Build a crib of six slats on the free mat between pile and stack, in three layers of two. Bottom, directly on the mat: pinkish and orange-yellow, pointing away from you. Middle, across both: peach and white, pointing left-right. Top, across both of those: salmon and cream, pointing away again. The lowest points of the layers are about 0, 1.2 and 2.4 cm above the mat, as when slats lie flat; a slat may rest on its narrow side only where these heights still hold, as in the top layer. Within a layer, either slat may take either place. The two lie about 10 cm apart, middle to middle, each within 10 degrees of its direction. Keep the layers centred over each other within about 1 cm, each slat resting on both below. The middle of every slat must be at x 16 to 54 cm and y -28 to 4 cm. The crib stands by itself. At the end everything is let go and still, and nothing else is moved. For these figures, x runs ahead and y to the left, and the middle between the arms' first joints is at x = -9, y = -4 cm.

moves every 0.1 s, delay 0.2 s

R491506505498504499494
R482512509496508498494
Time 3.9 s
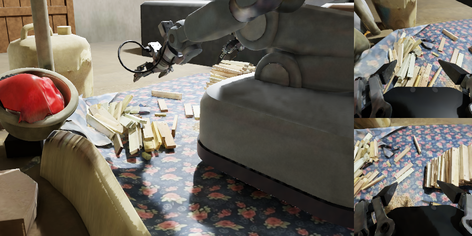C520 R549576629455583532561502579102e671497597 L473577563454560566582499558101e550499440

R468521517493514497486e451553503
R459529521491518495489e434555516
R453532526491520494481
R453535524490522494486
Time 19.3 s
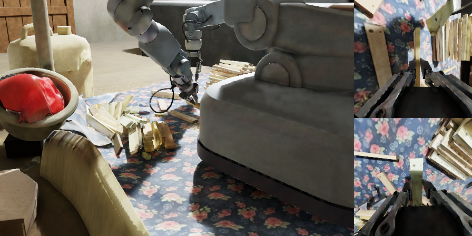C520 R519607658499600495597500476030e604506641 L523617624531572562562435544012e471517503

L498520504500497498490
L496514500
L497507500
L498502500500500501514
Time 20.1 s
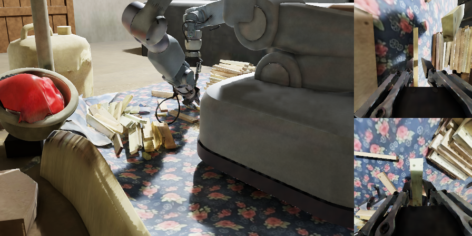C520 R519607658499600495597500476030e604506641 L525624629530568567552429548022e479523505

L491500491
L494500493
L498500497
hold
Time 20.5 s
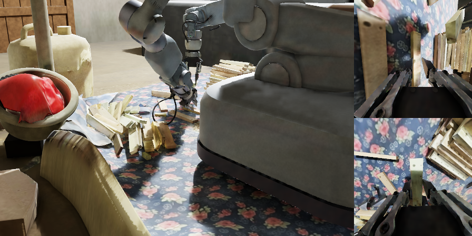C520 R519607658499600495597500476030e604506641 L521624626530568567553430548023e478522503

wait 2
L497490497497503503500
L494480493495506507500
L483472485493511513507
L477474473490515517507
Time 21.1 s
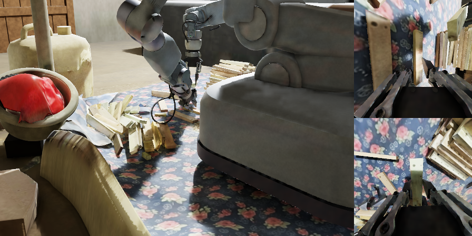C520 R519607658499600495597500476030e604506641 L520623624529571564556433549023e475520502

R498505491500506500490e500498502 L468482465489516518510
R496509481500512500490e500502498 L467489461489517518507e478479490
R493514466500518500490 L464495457489517519509e481480490
R488518453499523501490 L464495457489516518506
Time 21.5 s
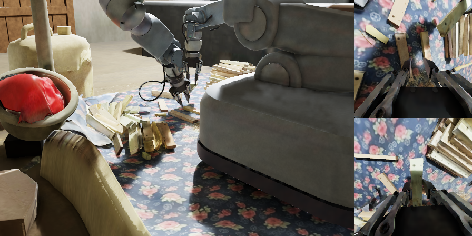C520 R519608657498600495595500469030e604507641 L509616611521586546579457543033e464511500

R488521445499525501490 L464495459489515518508
R489521447499526500490 L465496459489515518505
R491521458499520500490 L474497467491512514506e483479504
R493520470499513501490 L481498476493509510500e484480508
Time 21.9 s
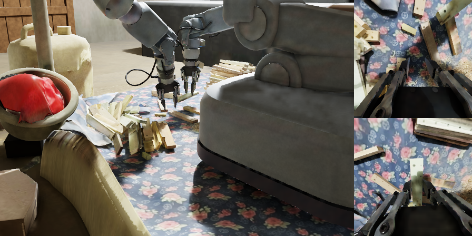C520 R515616641497600497578501438030e603513634 L493615593505596528595487528042e457503497

R498520487499507500490 L490498489497505505500
R501519493e497513481 L496499496
R500512497e498510484 Le492489510
R501506495 Le490487514
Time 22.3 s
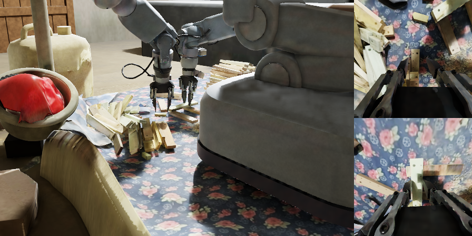C520 R512623632496600497567501426030e601520626 L486614585496598520598500519046e452497498

R500501497500500500516 L498499501
R500500498500500500516
R500500497500500500515
R499500497500500500505 Le496495508
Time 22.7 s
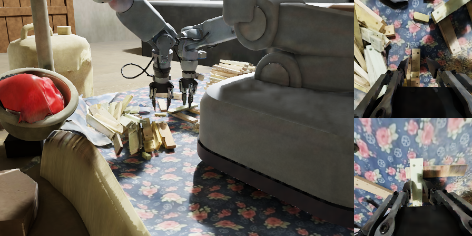C520 R512625632496600497567500426035e600522623 L486614585496598520598500519046e450494501

R499500497 Le496495507
R499500497
R499500497
R499500497
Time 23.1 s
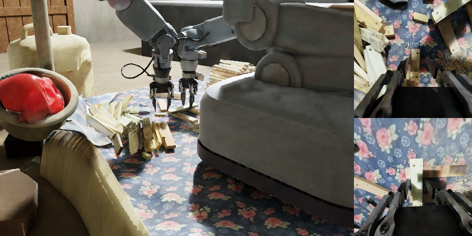C520 R512625632496600497567500425045e600522622 L486614585496598520598500519046e449492503

R500500497
hold
hold
hold
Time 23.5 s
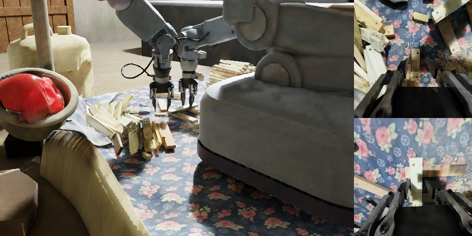C520 R512625631496600497567500426045e600522622 L486614585496598520598500518046e449493503

hold
R500490500 L500510500
R500480500 L499519501
R501469502505488502500 L498528498
R503463502509476502500 L497532497e505508515
R507462499511471502500e519487518 L497527496e503504515
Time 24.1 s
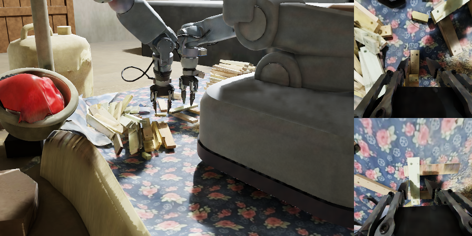C520 R513620631497600498569501427045e602521624 L486618586496598521598500518046e450494505

R507462499511471502500e520486517 L496520496
R512465497510472502500 L495509498499500501460
R513467499511472502500 L498504499499500501460
R516469501511472502500 L504498500502503501465
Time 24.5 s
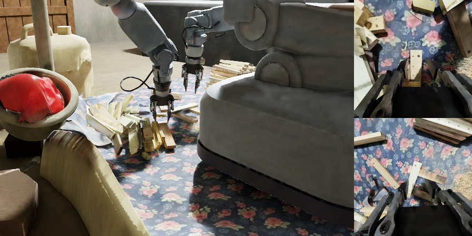C520 R517606631493599511591510460045e610515632 L486627586496598521598500518041e451496509

R517470501510471501500 L509495502504505501472e496493501
R520472503511471501500 L518490502507508500472e494492499
R521474504511472502500 L523486503509512501472
R526477503510472502500e536463516 L526486500510513500490
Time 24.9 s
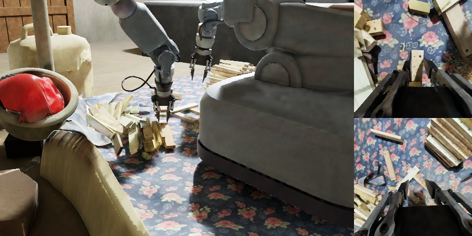C520 R524595632485596522599515501045e621505639 L488626587496597525599501513030e451495509

R528479504510472501500e539460513 L528487499510513499490
R532481506511472501500 L526488502509512499490
R533483505511472501500 L525489506509512500490
R536485506510472500500 L516493518506507500490
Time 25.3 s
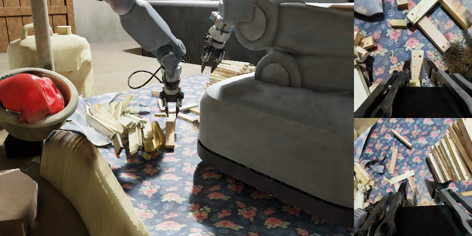C520 R534586635473592529590513542045e636491644 L498621588502592539600500495030e449493507

R536486505510473500500 L509498525e506509512
R534487507509476500500 L503498534e508511516
R531490504507479500500 L501499535
R519495502504489499500 L501501533
